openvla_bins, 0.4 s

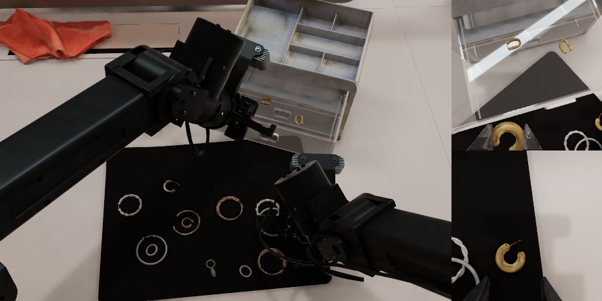R 135 104 751, 3 0 100, 100 2 -3, 34. L 13 -57 706, 33 2 94, 84 44 -31, 23. Camera 713, -1 -56 -83

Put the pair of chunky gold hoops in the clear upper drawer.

128 128 128 128 128 128 102 134 122 132 130 126 121 51
